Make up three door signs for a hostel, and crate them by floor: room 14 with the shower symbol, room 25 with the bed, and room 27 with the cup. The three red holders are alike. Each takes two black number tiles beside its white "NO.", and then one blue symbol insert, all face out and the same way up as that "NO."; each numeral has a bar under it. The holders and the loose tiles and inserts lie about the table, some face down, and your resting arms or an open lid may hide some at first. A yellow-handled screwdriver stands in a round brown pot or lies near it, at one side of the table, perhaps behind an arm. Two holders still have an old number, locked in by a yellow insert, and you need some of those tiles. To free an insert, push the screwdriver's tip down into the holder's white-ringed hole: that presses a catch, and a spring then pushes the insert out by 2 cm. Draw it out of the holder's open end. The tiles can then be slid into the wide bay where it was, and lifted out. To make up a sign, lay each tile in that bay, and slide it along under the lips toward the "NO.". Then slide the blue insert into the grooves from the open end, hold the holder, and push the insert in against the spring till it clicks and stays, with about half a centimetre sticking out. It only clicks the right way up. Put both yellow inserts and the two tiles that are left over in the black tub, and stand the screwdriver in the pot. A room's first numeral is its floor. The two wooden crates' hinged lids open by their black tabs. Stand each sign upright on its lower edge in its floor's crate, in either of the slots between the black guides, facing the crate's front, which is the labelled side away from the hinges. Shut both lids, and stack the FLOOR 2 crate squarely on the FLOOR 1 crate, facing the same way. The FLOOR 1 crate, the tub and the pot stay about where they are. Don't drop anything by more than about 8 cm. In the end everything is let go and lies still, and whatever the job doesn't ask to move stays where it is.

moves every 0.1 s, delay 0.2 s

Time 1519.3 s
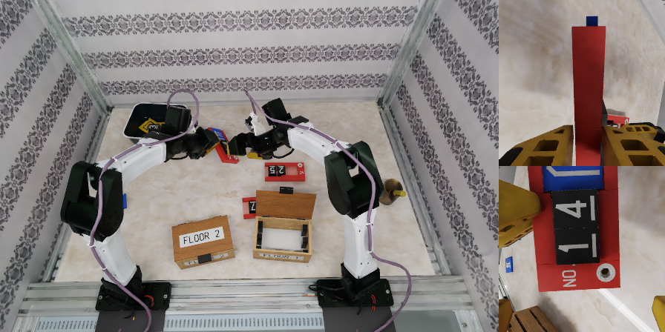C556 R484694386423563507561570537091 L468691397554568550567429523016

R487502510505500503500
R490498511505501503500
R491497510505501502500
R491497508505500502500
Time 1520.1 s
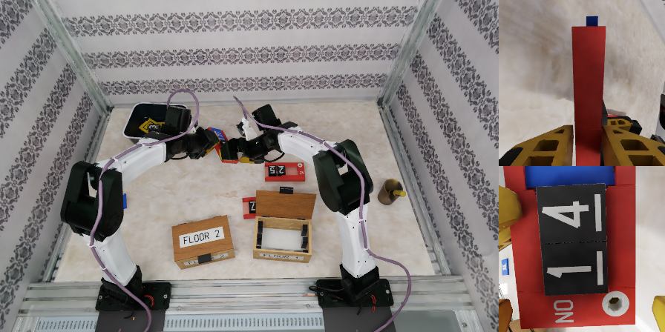C556 R479699386423563505560571537091 L468691397554568550567429523016

R495495508505501502500
R497494508505501502500
R498494508505501502500
R498494507504500502500
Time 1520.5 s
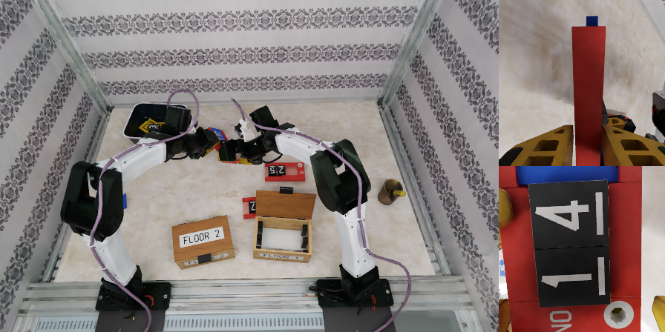C556 R478700386423563505560571537091 L468691397554568550567429523016

R498495506504500502500
R499496505503500502500
R499497503
R500498502
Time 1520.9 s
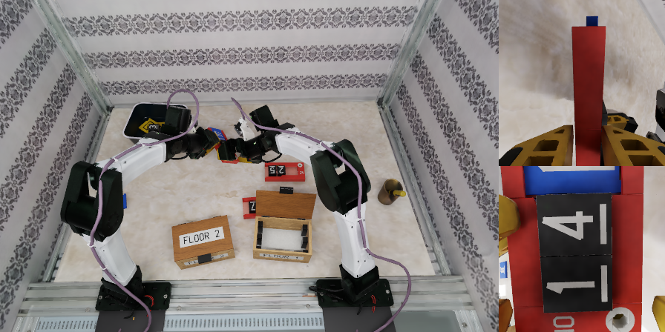C556 R477699387422562507559570539091 L468691397554568550567429523016

hold
hold
hold
R501500499499500500469
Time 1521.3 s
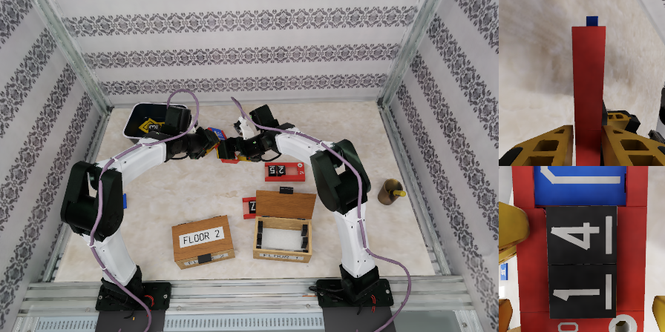C556 R477698388421561508559570540091 L468691397554568550567429523016

R501500499499500500469
R501500499499500500483
R501500499499500500490
R501500499499500500490
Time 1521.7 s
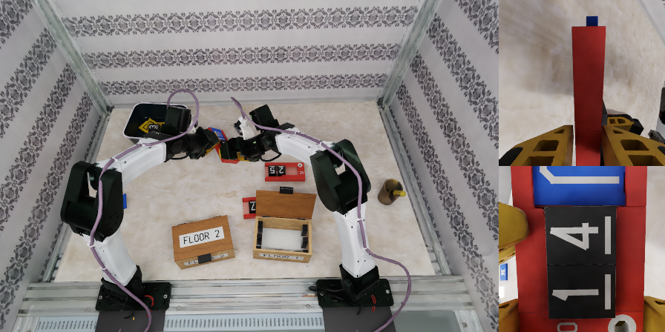C556 R477698388422562508559570540070 L468691397554568550567429523016

R500500499499500500490
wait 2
L500500500500500500522
L500500500500500500522
L500501500500500500515
L499503500
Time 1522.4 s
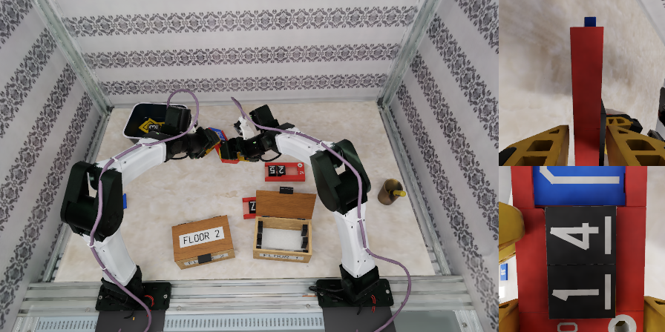C556 R477699388422562508559570539070 L468690397555567550567429522036

L499505499
L499505499
L493503493497500501500
L487500487496500502500
L481492480496500502500
L477486478496499502500
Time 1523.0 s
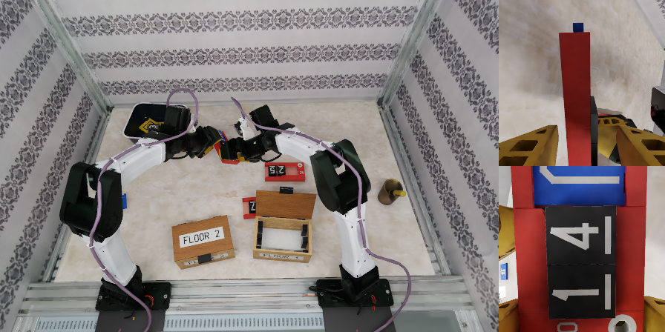C556 R477699388422562507560570539070 L468689397555566550566428522036

L477486479497500503500
L483493482496500503500
L486500485496500503508
L488504488497499503508
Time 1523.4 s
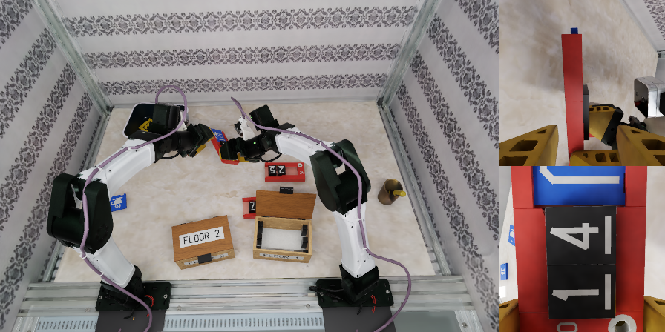C556 R477699388422562507560570539070 L463681393554565553566428522036

L488504491498498503500
L492506494498499503500
L496509497498499503500
L499513499497500503500
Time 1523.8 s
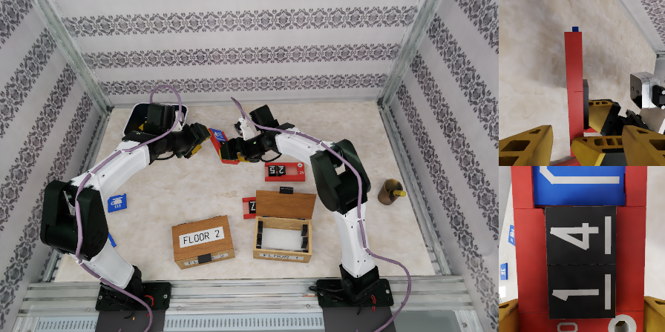C556 R477699388422562507560570539070 L461679391554565554566428522044

L501515500497500503500
L502516501497500503500
L501517502497500503500
L500516502497499503500
L500516502497499503500
L500516502497499503500
L500516502497499503500
L500516502497499503500
L500515502497499503500
L500511501498500502500
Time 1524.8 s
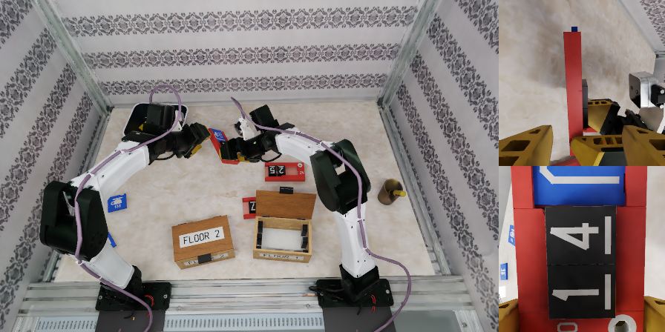C556 R477699388422562507560570539070 L461680391554566553566428522044

L499505501
hold
hold
hold
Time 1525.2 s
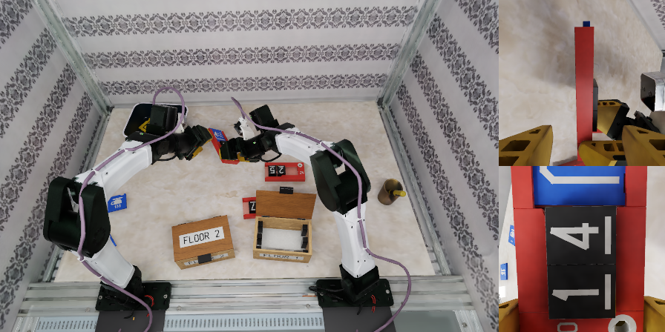C556 R477699388422562507559570539070 L462683391553567552567429524044

L504504504
L509508509500501499500
L512512511
L513510512500501498500
L512503511
L511498511502500497500
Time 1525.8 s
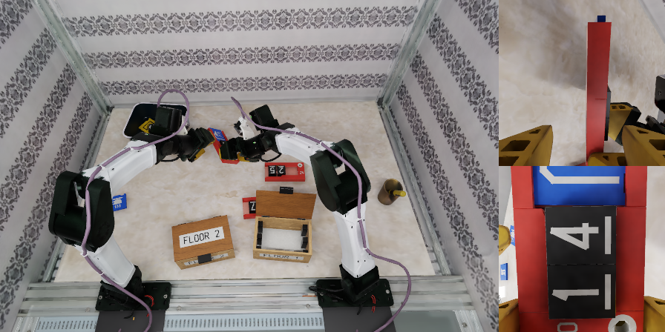C556 R477699388422562508559570539070 L464689392553569549568431525044

L509494510502500497500
L508493510502499497500
L508493510502499497500
L509493511502499497500
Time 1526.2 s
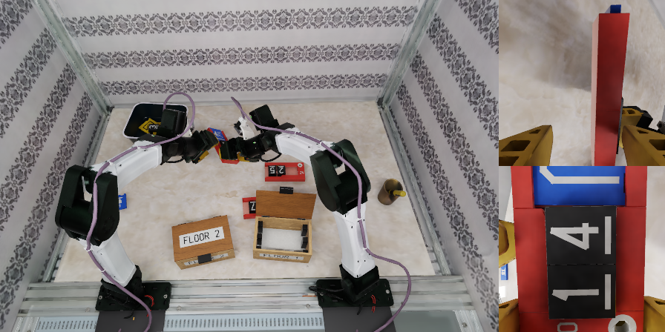C556 R477699388422562507559570539070 L465692393553570548568431525044

L510494511502499498500
R500498499 L509494510
R498497498 L508493509
R497497497 L506493507
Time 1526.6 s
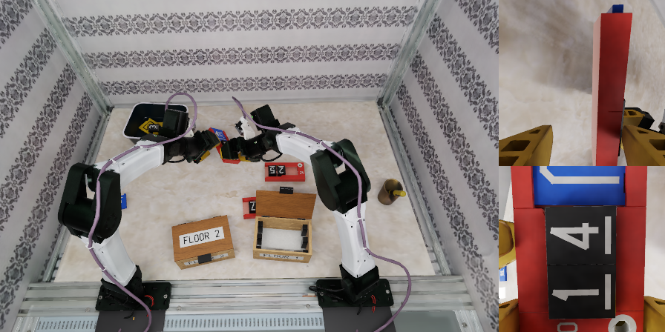C556 R478699389422562508560570538070 L466693394553570548568431524044

R497497496 L506493507
R497497496 L506493507
R497497496 L506493507
R497497496 L506492506
R497497496 L504492504
